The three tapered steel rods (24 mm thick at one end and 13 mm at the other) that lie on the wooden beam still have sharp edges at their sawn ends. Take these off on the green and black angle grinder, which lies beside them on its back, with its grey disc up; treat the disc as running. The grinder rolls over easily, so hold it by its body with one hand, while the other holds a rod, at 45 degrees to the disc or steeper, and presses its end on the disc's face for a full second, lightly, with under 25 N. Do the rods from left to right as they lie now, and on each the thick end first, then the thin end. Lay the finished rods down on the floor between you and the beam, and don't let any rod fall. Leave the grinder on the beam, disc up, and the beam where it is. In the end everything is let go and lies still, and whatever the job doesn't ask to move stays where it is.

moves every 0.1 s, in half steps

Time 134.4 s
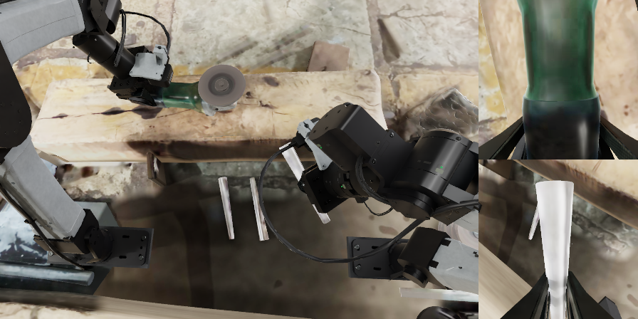C574 R528633277467594511583523551019 L450654337540591491482498402058

R509598508500538476490
R510598506501538477490
R510596506501538477490
R512596505503538479490
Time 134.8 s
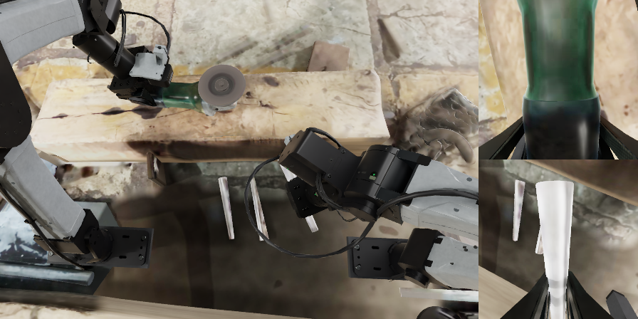C574 R527648275480598509591515538019 L450654337540591491482498402058

R513596506504536477490
R516594506506534478490
R517596507507530483490
R519596509510526485490
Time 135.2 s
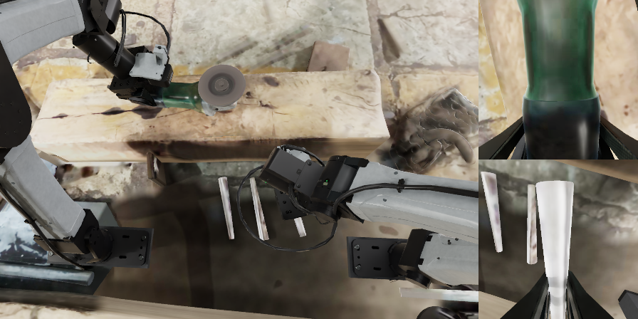C574 R526663274490599507596507526019 L450654337540591491482498402058

R521590510511522488490
R519590514515518492490
R517588517517514496490
R518578519518510497490
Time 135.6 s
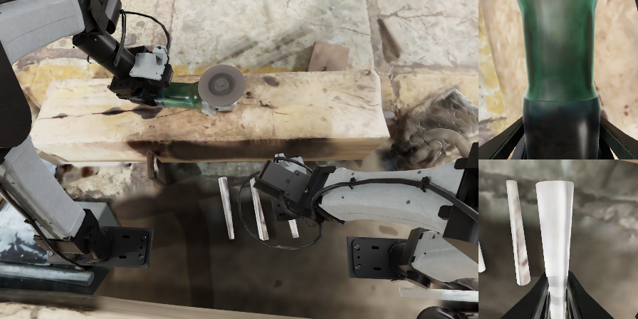C574 R526677274493599508598505520019 L450654337540591491482498402058

R518570516515508498490
R518556516514506496490
R521548513512506495490
R527540508512506492490
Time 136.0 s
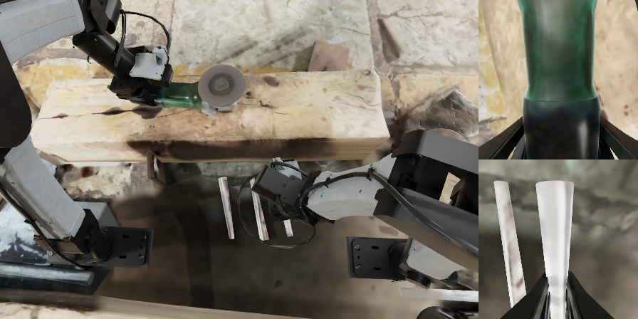C574 R524686275491599510598507519019 L450654337540591491482498402058

R534534503509506489490
R540530500506504487490
R542528497506504484490
R544526496505504483490
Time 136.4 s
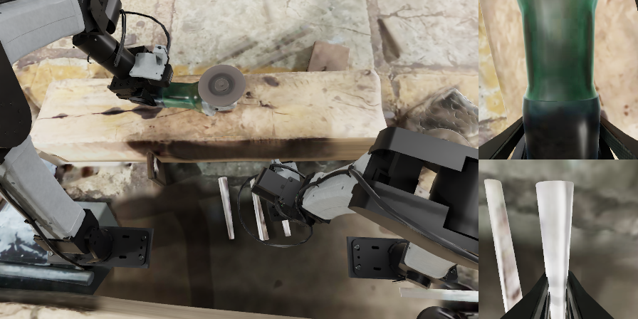C574 R524690275491599510598507519019 L450654337540591491482498402058

R541520496503504484490
R540520497503504484490
R535518496503504484490
R535516496503504484490
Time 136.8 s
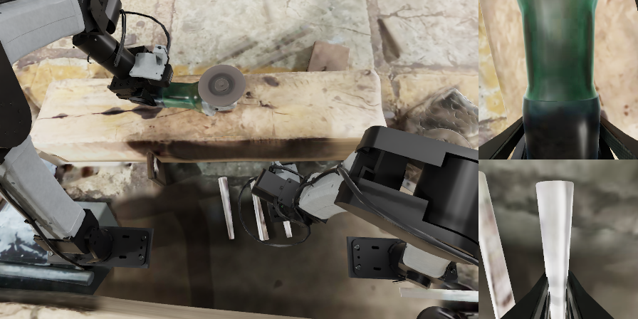C574 R525693274493599509598505519019 L450654337540591491482498402058

R535510496503504487490
R535506496503504487490
R535506496503504487490
R537506498503504487490
R537506498503504487490
R537506498503504487490
R537506498503504487490
R537506498505504486490
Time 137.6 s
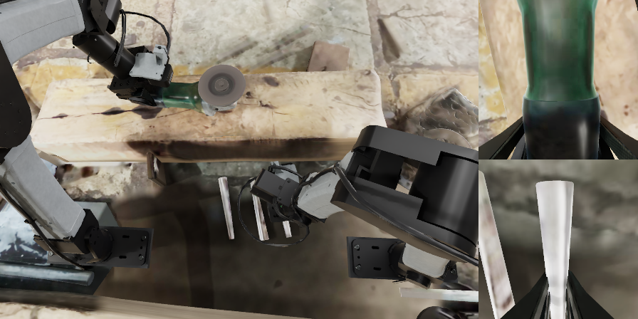C574 R525693274493599508598505518019 L450654337540591491482498402058

R537506498503504487490
R535506496503502487490
R534504495502502489490
R534504495502502489490
R534504495502502489490
R532504496502502489490
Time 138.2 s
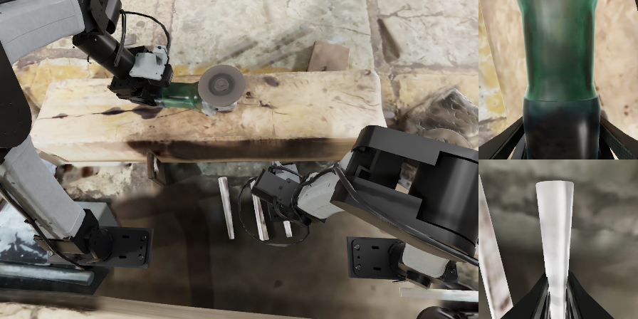C574 R526693275494599509598504518019 L450654337540591491482498402058

R531504495502502489490
R527504497502502491490
R521502497504502493490
R520502499504502493490
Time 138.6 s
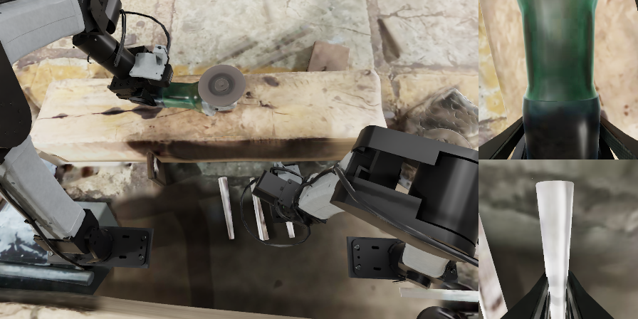C574 R527693274496600509598502517019 L450654337540591491482498402058

R517502499502500494490
R515502498502500494490
R515502498502500494490
R515502498502500494490
R515502498502500494490
R515502498502500494490
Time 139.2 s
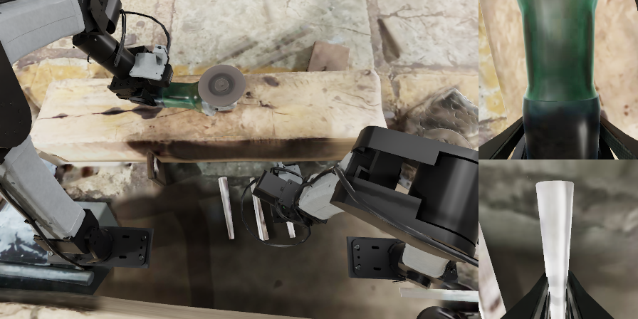C574 R528693274497599510598502517019 L450654337540591491482498402058

R514502499
R510502498
R506500500
hold
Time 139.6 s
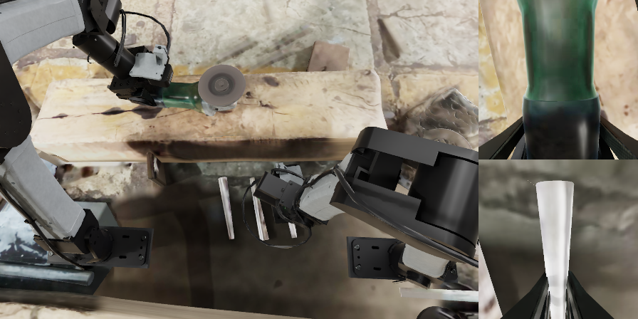C574 R529694274498599511599500517019 L450654337540591491482498402058

hold
R503500500500500500532 L500500500500500500540
R503500500500500500532 L500500500500500500540
R503500500500500500526 L499500502502500501535
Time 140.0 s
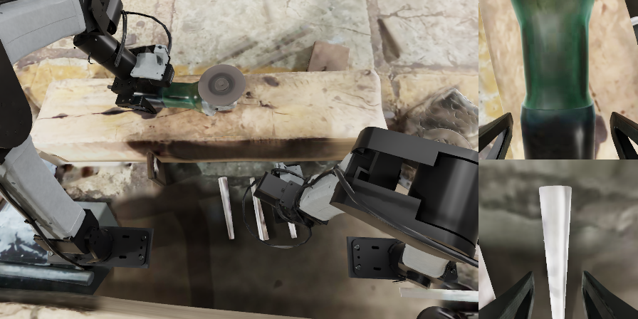C574 R529694274498599511599500517049 L452653336543590489481497402096

L488504508503498505500
R503500497 L484506510503498508500
L484506510503498508500
L482506508505498510500
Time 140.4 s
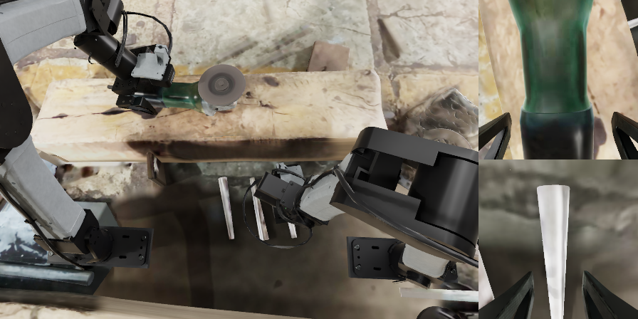C574 R529694274498599511599500517049 L452653336544589489481497402098

L482506508505498510500
L481506510505498510500
R498486499 L482508508505498510500
R498474499 L482508508503498508500
R498444499 L481500510503496508500
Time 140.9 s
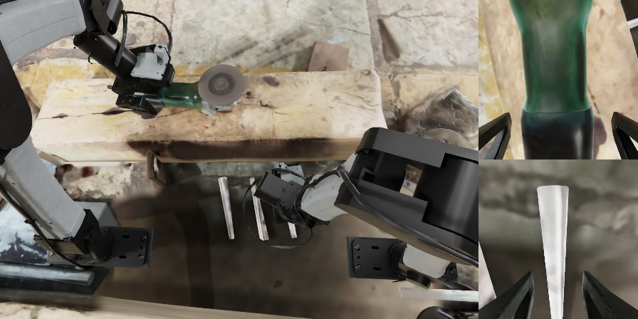C574 R529692274498599511599500517049 L452653336544589489481498402098

R498420499 L478490510503496508500
R503428497 L478488510504496511500
R508408494497500495500 L473462513505498510500
R509390492494500492500 L468440515506498511500
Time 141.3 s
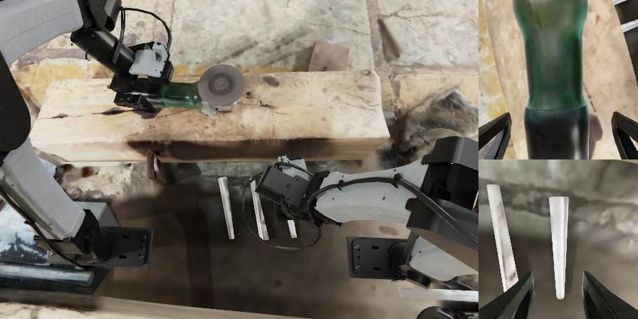C574 R528679275496599512598502517049 L453649336544589489480498402098

R508360494495500493500 L460412518511498509500
R507348495497500495500 L454394519515496508500
R518354489494500489500 L449390519519496506500
R529362483492500485500 L449394519522494506500
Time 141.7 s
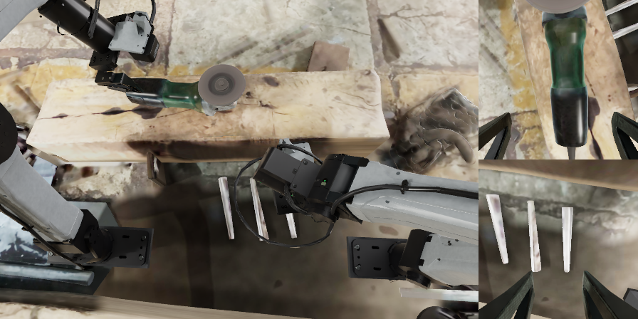C574 R525655277492599514598505517049 L450631340545589498480508402098

R531384482492500485500 L456414517522496506500
R530402484492500488500 L459432517520496504500
R527434484492500488500 L466460515513496506500
R519458487494500489500 L468480515509496508500
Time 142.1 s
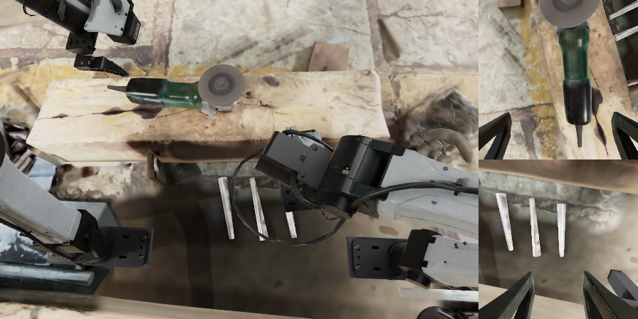C574 R528641275496599512599501517049 L447619341547588507480518404098

R514476491495500493500 L473496513506496508500
R507482495 L473502513503494508500
R500486497 L474502514503494508500
R496484499 L473502516505492510500
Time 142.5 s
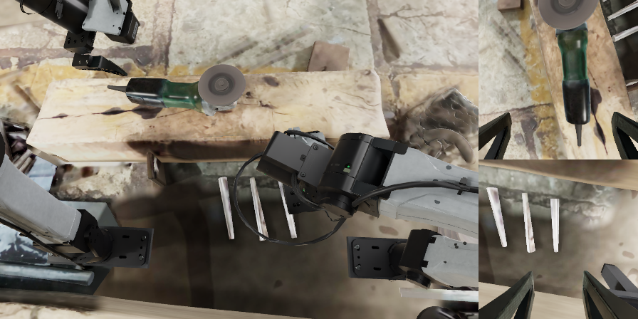C574 R530641274500599510598498517049 L447618341547588506480518404098

R493484502 L473504516505494510500
R493484502 L473506516505494510500
R493484502 L473506516505492510500
R492484501 L473506516505492510500
R490484502 L473506516505492510500
R490484502 L473506516505492510500
R490484502 L473506516505492510500
R490484502 L473506516505492510500
R490484502 L476506516505494510500
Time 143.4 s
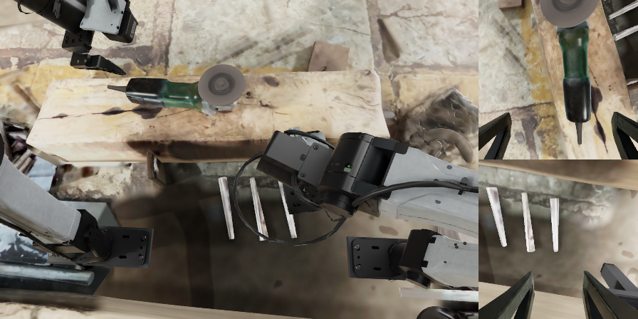C574 R529640274500599510598498517049 L446618341547588507481518404098

R493488502 L480506514503496508500
R497492500 L486504509503496505500
R500496497 L491504508503498505500
L491504508502498504500
